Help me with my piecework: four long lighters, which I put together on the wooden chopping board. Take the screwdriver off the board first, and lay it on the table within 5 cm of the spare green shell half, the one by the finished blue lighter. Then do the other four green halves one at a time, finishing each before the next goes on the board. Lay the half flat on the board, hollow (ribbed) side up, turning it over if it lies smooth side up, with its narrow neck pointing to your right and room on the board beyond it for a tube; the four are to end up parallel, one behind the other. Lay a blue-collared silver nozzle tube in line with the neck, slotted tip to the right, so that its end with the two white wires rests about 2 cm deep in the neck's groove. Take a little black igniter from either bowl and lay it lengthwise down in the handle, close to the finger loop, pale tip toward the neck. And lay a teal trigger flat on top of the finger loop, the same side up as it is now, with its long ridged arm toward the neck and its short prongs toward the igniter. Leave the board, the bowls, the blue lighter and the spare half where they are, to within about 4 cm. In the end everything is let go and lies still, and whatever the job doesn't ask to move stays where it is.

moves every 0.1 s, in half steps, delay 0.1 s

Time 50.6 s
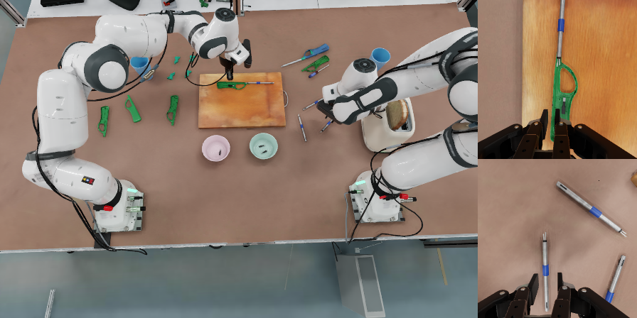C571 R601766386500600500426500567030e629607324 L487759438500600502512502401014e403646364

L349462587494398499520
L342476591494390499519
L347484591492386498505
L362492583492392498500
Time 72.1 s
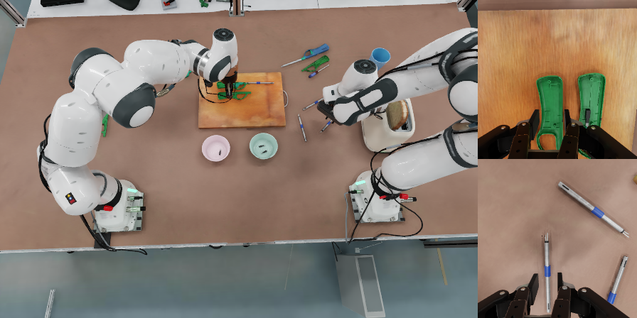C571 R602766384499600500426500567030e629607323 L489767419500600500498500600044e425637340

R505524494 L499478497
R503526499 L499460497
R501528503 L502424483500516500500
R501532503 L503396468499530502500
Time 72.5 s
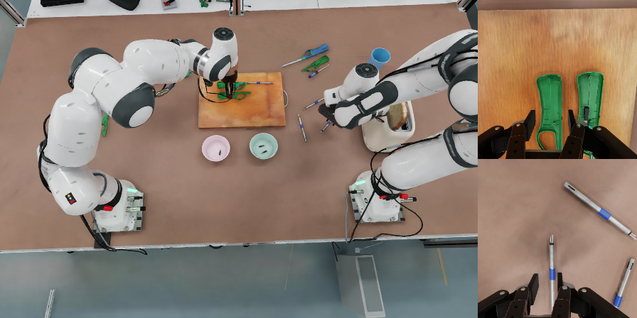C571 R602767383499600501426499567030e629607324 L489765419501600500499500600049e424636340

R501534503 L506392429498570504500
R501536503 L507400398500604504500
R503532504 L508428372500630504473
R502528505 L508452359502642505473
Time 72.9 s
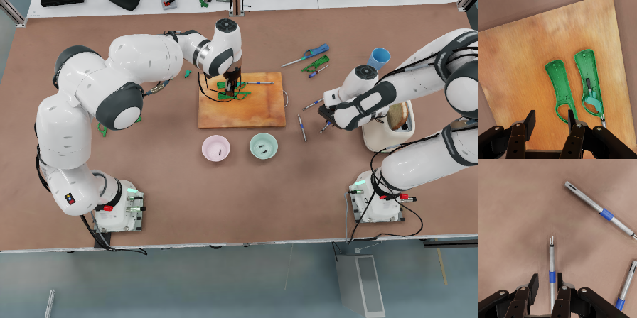C571 R602769382499600501426499567030e629608326 L494751411502600500532500595048e420629335

R502522505 L507474358503648504475
R501520507 L508486360503650504492
R501518507 L508492368504652502500
R501518507 L512494374504652500500
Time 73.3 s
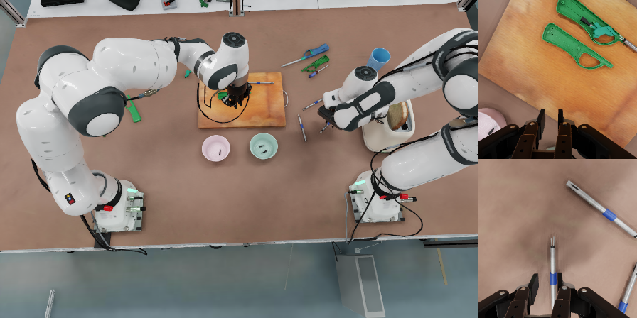C571 R602770382499600501425499567030e628608327 L498747389500600498588501548022e415622328

R500516509 L514494379505652498500
R498514508 L516494380505650498500
R496510507 L516496389505644498500
R498504504 L515496395505638498500
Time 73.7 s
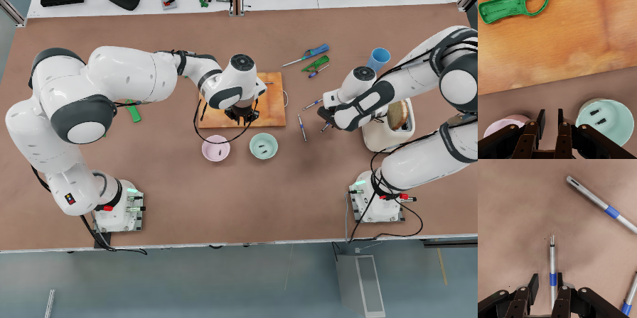C571 R603772383500600500426500567030e628609330 L503748369499600497597500474022e413619323

L513498412506622496500
R500496500 L511500425506610496500
R501494498 L506504445506590496500
R501494498 L504506457505576498500
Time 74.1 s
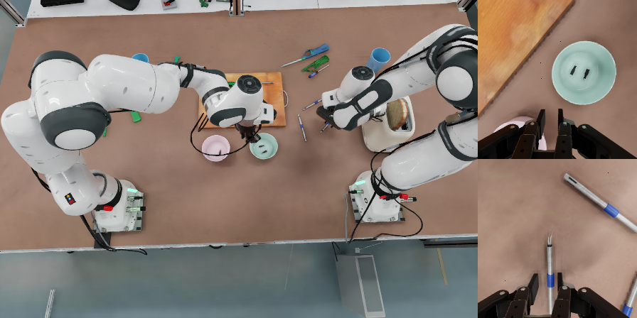C571 R602773383500600499426500567030e627610332 L506749353499600497564498423022e413618320

R501494498 L500510478505552498500
R501494498 L499514493505534498500
R501494498 L497512505506520496500
R501494498 L499508511505512498500
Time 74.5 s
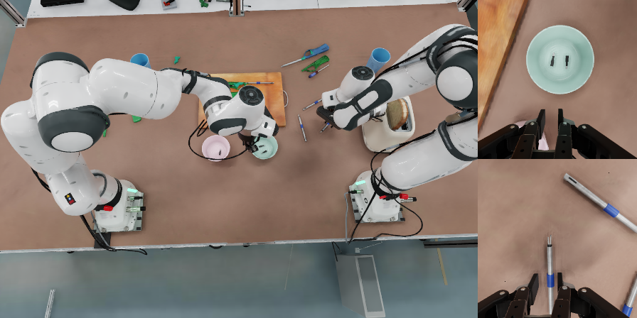C571 R602773383500600499426500567030e627610332 L507750347499600498543499410022e413618319

R501494498 L501504512504510497500
R501494498 L503500513504508497500
R501494498 L503500513504508497500
R501494498 L503500513504506497500
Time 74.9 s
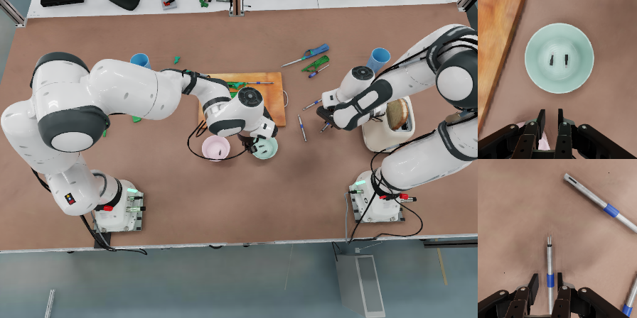C571 R602773383500600499426500567030e627610332 L506751347499600498542499409022e413618319

R501494498 L502500510503504499500
R502496496 L500502504
R503498495
R503500495
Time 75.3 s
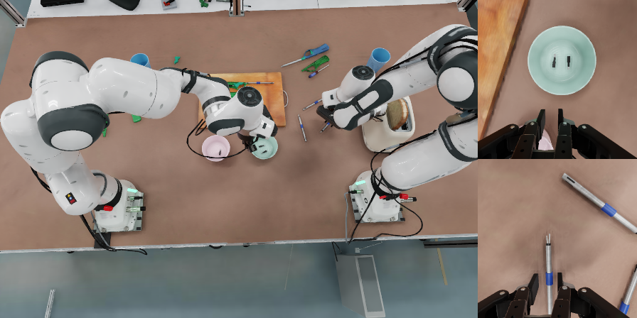C571 R602772384499600500426500567030e627609331 L506751348499600500540500408022e413618320

R501500494
hold
hold
hold
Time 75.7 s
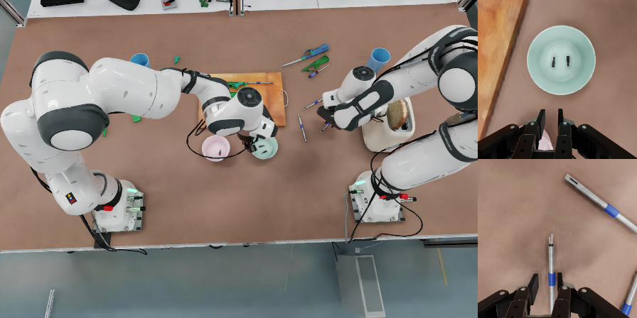C571 R603772383500600500426500567030e628609331 L506751348500600500539500408022e413618320

hold
R497500501500500500488
R499500502500500500488
R499500502500500500470
R499498502500500500482
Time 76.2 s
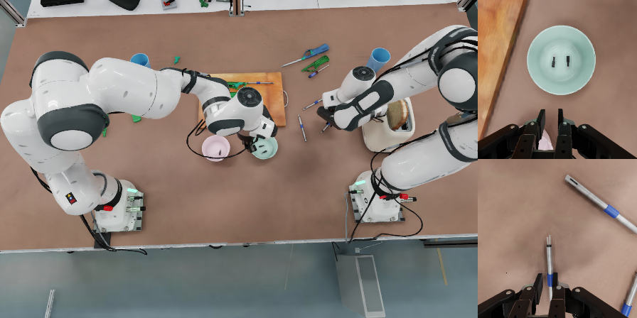C571 R603772383500600500426500567018e628609331 L506751348499600500539500408022e413618320

R499498502500500500483
R499498502500500500491
R500480500498500499491
R500462500498500499491
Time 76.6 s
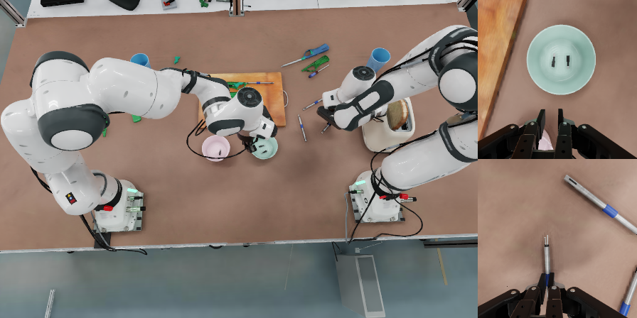C571 R603772383499600500426500567009e628609331 L506751348499600500539500408022e413618320

R482426509500506500491
R465396520502512501491
R416394543502524501491
R372402559503536504491
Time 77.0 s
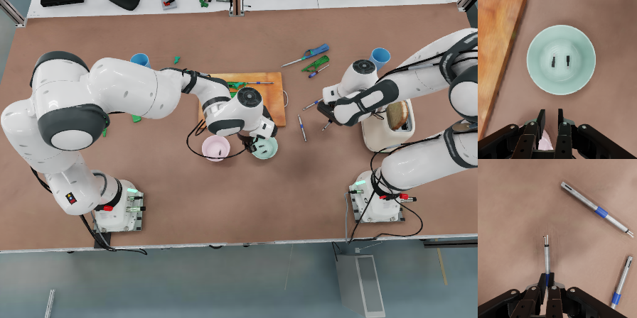C571 R602766384501600499427502568009e629607323 L506751348499600500539500408022e413618320

R332434572500546504491
R310468579497550505491
R303498584493552505491
R301524592491552504491
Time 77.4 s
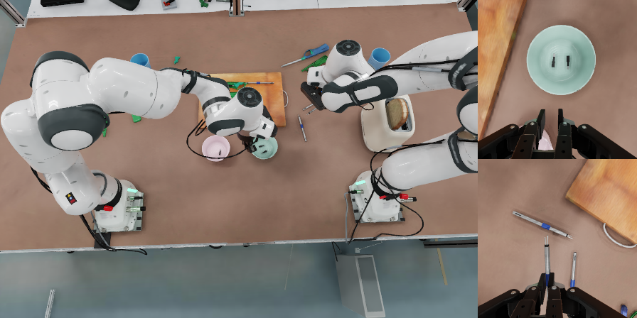C571 R584750392502600504443498582009e629606315 L506751348499600500539500408022e413618320

R300544599489552504491
R298552602489552504491
R304558600489550504491
R309558599490548502491
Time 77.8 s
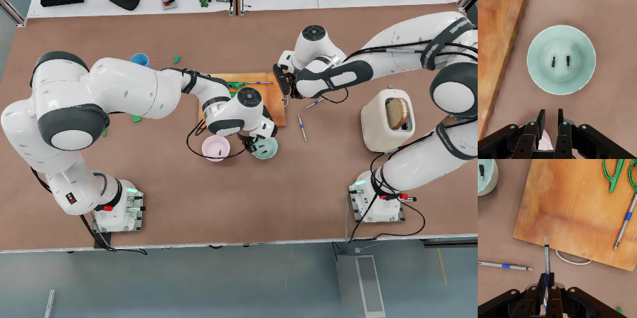C571 R554747405500600504470497595009e620611332 L506751348499600500539500408022e413618320

R331564592491542500491
R349570583494536499491
R386586566494526499491
R417598550495520497491
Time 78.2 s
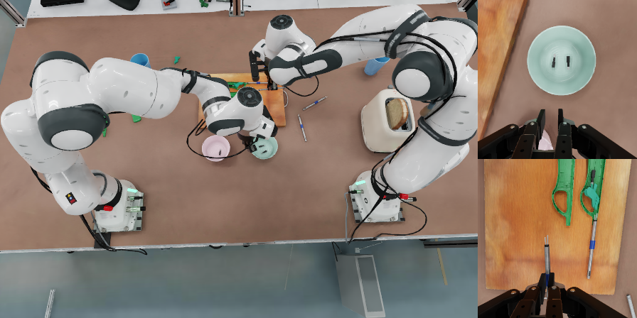C571 R531750416499600502492498600009e608622347 L506751348500600500539500408022e413618320

R450598533495510497491
R471590521496506498491
R482570513
R484552510
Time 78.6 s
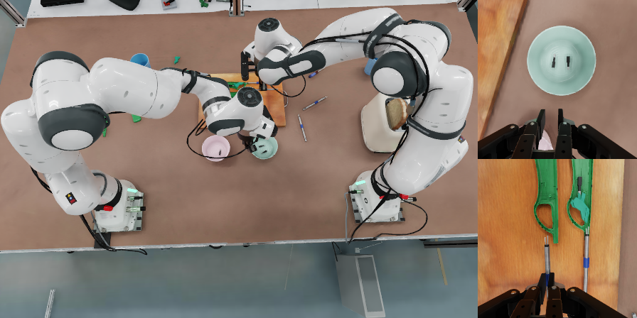C571 R525758420500600500498500600009e602629353 L506751348500600500539500408022e413618320

R484540510
R482536509
R485536508
R488532505
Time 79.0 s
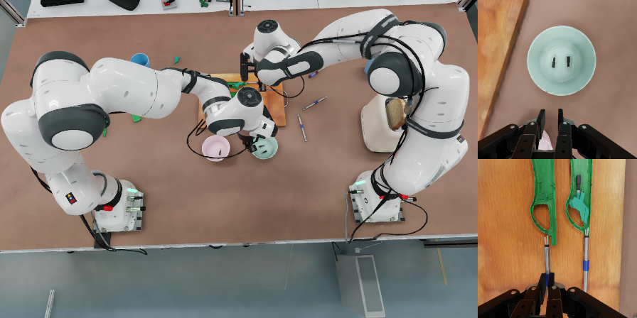C571 R524760421500600500498500600009e601631355 L507751348500600500540500408022e413618320

R494524504
R496510503
hold
R503490499
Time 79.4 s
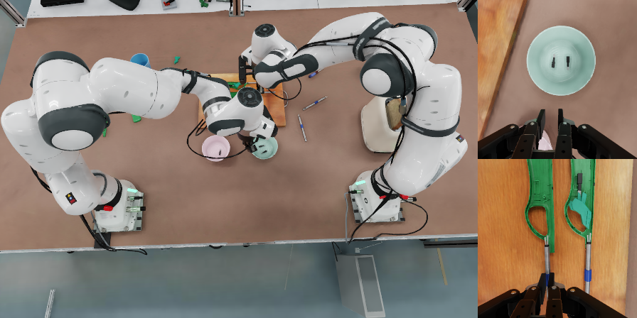C571 R523765421500600500498500600009e598634357 L507751348500600500540500408022e413618320

R504488497
R507492495
R507492495
R508492493
R508492493
R508494493
R508494493
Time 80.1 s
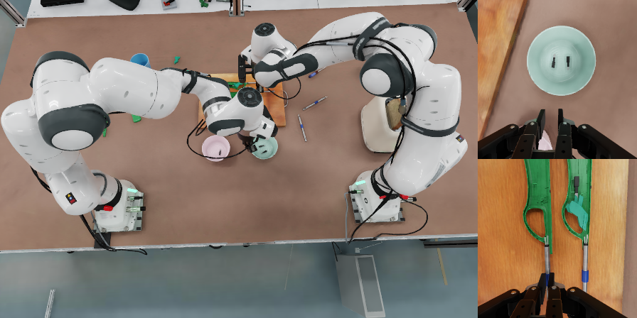C571 R522764422500600500498500600009e598634357 L507751348500600500540500408022e413618320

R508496493
R505498494
R504500496
hold
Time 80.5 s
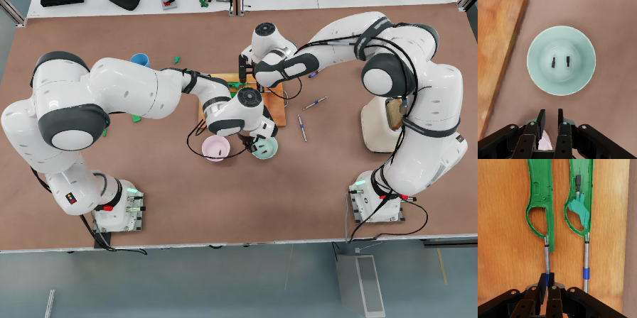C571 R523764422500600500498500600009e599634356 L507751348500600500540500408022e413618320

hold
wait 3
R500500509 L515498501
R502500514500498500491 L530498502
R502500514 L563502503
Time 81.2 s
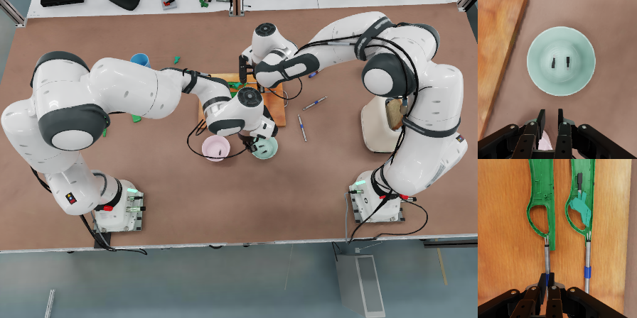C571 R523764421500600500498500600009e599633356 L507751348500600500540500408022e414618320

R498500513 L589510505
R497500510 L605530506499498502500
R496500509 L608550507
R496500509 L584566507
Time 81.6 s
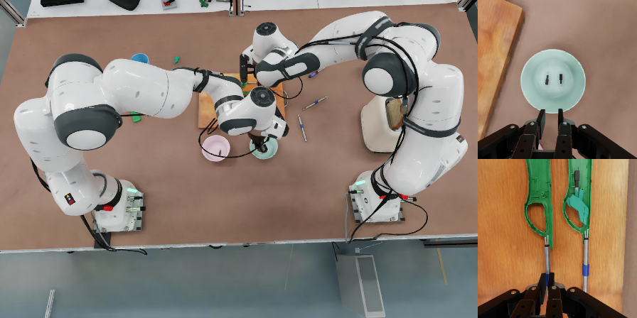C571 R524764422500600500499500600009e599633356 L518751348501600500540500408022e419623322

R496500509 L559574507
R496500507 L532564507
R496502507 L519546507
R496504504 L512522508
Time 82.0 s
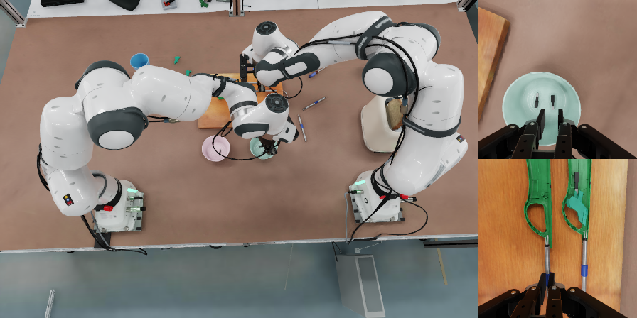C571 R524763422500600500498500600009e599633356 L526761348499600500540500408022e428631326

R496506503 L511504505
R496508503 L509496504
R497508501 L507494504
R497508501 L505496503
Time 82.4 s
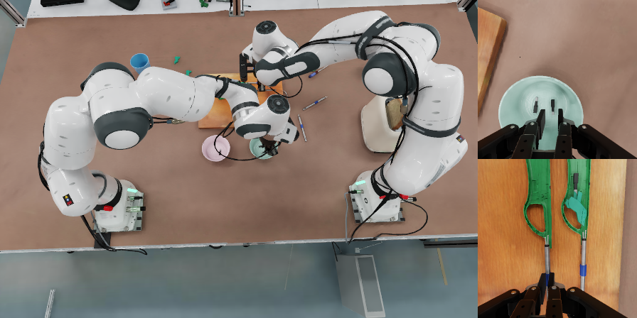C571 R524763423500600500497500600009e599633356 L527764349498600499540500408022e430634327

R496506503 L504496502
R496504503 L502498501
R496502503 L502498501
hold
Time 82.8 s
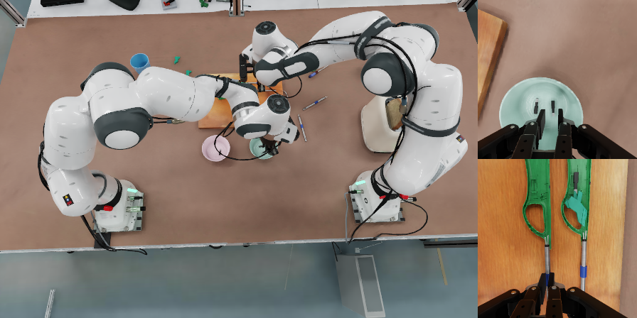C571 R524764423500600500497500600009e599634357 L528763349499600500540500408022e430634327

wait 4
R501506498
R501512498
R501512498
R499510497
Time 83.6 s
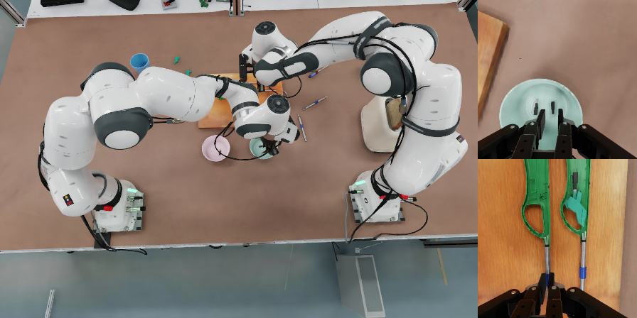C571 R524764423501600500497500600009e599634357 L528763349499600500540500408022e430634327

R498506499
R497504501
hold
hold
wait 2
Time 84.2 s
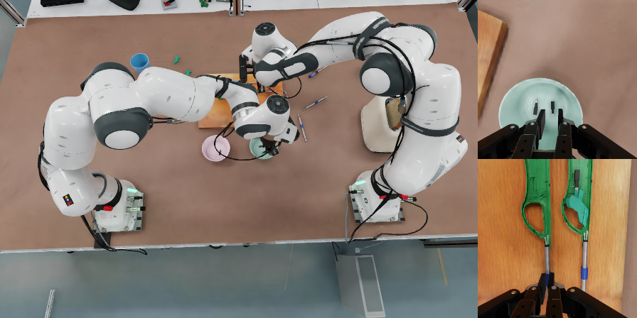C571 R524765423501600499497501600009e599635357 L528764349499600500540500408022e430634327

hold
hold
hold
hold
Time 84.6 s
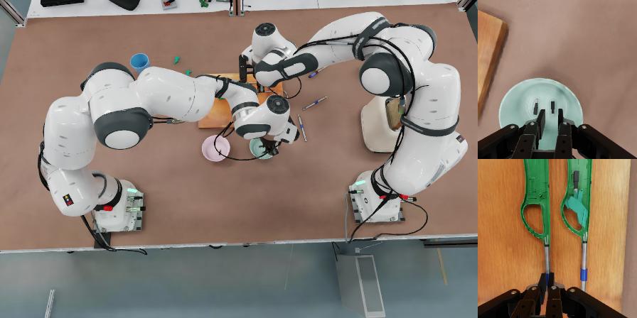C571 R523766423500600500497500600004e599635357 L528764349499600500540500408022e430634327

hold
hold
R500500500
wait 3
R500500500500500500530 L503520499
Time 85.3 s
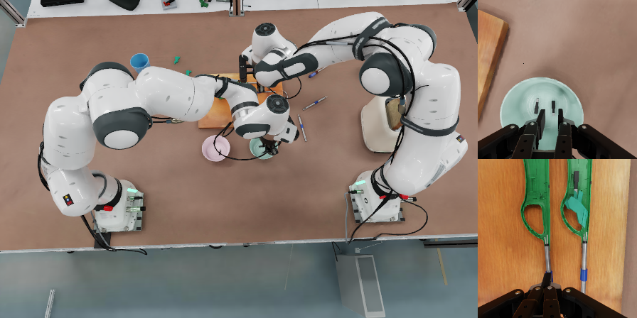C571 R523766423500600500497500600000e599635357 L528763349499600500540500409022e430633327

R500500500500500500530 L503540499
R500500500500500500529 L504552500
R500498500500500500516 L506560501
R500482500 L512550504
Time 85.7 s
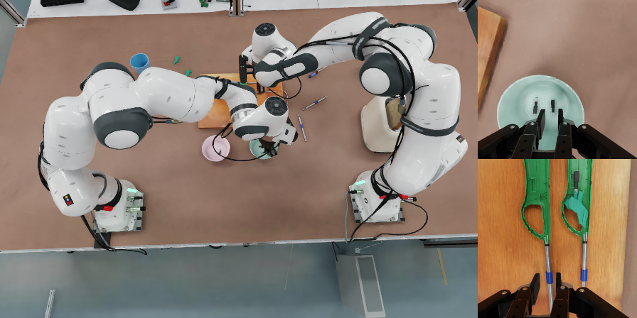C571 R523766423500600500497500600028e599635357 L527766349499600500540500408022e430634327

R500466500 L513538506
R507458499500508500500 L514526507
R516454495500516500500 L514518507
R544456489498544499500 L516516508
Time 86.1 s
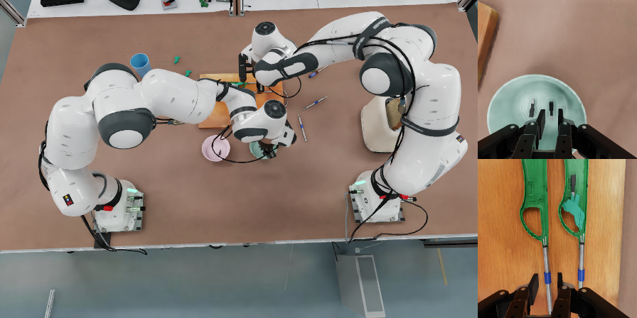C571 R523764424499600501498499600030e599634357 L526769348499600499540500408022e431635327

R569462479496568498500 L514516507
R601468468496602500500 L514516507
R622470458495624502500 L514514507
R633472453498640504500 L512510504500498500478
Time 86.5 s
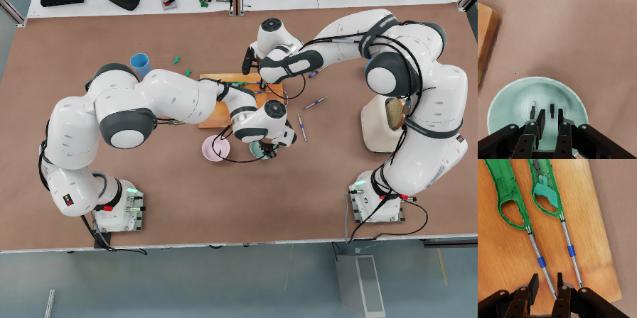C571 R531761425501600501533499594030e601630354 L527770349499600500540500408022e432636328

R641474448498648504500 L508504502500498500478
R640474445498652504500 L504500497500500500480
R636476443497652505500 L499496497502500501495
R633478444499652506500 L497496496502500501495
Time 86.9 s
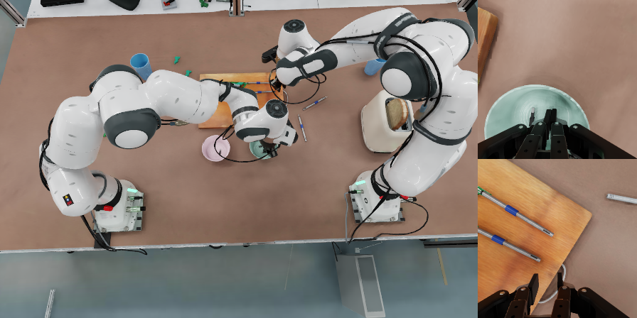C571 R550761422502600501588497547030e607623347 L528772350500600499541499409005e433638328

R633482446499654506500 L496496498502500501495
R628486446499650506500 L496476500
R621490447499646506500 L496456500
R606496450499630506500 L486420515500482500495
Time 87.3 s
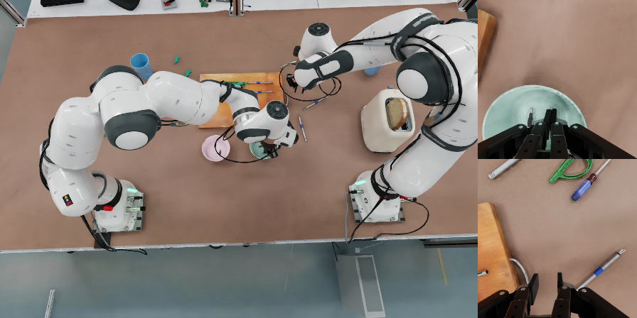C571 R570761419503600501596497471030e612617341 L529771349500600500541500409005e433637328

R593500453500618509500 L472390529499466502495
R573506458500596509500 L447384561498426504495
R557512462500580509500 L427390587495394502495
R534516468499552506500 L412418608494370499495
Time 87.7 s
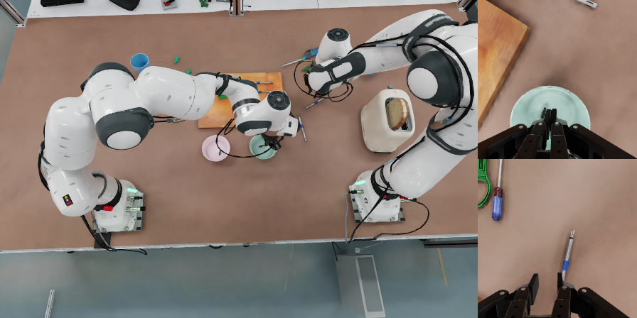C571 R585763415503600501565499424030e616614338 L529760356500600503560502420005e430633327

R515518474499532506500 L400448613494358499495
R502510479499518506500 L396474609492352498495
R497504483497512505500 L399486603491350500495
R497502487498508504500 L405490600490350497495
